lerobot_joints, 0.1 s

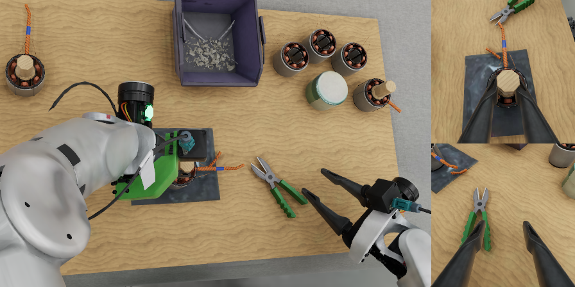R joints 11 -34 8 -5 20 25 5, 228 -180 58, 70 53 -48, 60 -80 0, 40. L joints -81 21 -128 27 -58 -27 -22, 259 18 73, -9 -79 -61, -99 11 0, 18. Camera 161 202 712, 18 -33 -93, -10 -94 32
{"right_j1.pos": 10.9, "right_j2.pos": -34.1, "right_j3.pos": 8.4, "right_j4.pos": -4.8, "right_j5.pos": 20.4, "right_j6.pos": 24.8, "right_j7.pos": 5.1, "right_grip.pos": 98, "left_j1.pos": -80.7, "left_j2.pos": 20.7, "left_j3.pos": -127.8, "left_j4.pos": 27.1, "left_j5.pos": -57.9, "left_j6.pos": -27.0, "left_j7.pos": -22.4, "left_grip.pos": 43}

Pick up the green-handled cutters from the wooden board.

{"right_j1.pos": 11.4, "right_j2.pos": -35.8, "right_j3.pos": 11.2, "right_j4.pos": -5.7, "right_j5.pos": 20.9, "right_j6.pos": 22.2, "right_j7.pos": 4.1, "right_grip.pos": 100, "left_j1.pos": -80.3, "left_j2.pos": 20.5, "left_j3.pos": -128.1, "left_j4.pos": 27.4, "left_j5.pos": -57.8, "left_j6.pos": -27.1, "left_j7.pos": -22.5, "left_grip.pos": 12}
